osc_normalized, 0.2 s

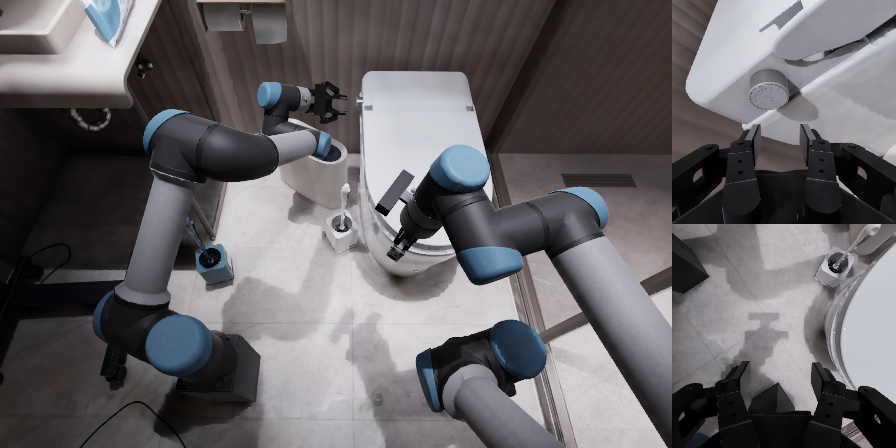R 197 -113 601, 9 15 -99, 83 -56 -1, 55. L 814 11 423, 41 -77 -49, -72 6 -69, 36. Camera -160 20 1291, 50 1 -86, 1 -100 0

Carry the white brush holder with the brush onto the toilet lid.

[0.221, 0.090, -0.091, -0.075, 0.061, 0.060, -0.29, -0.289, 0.086, -0.077, -0.039, 0.126, 0.091, 0.15]
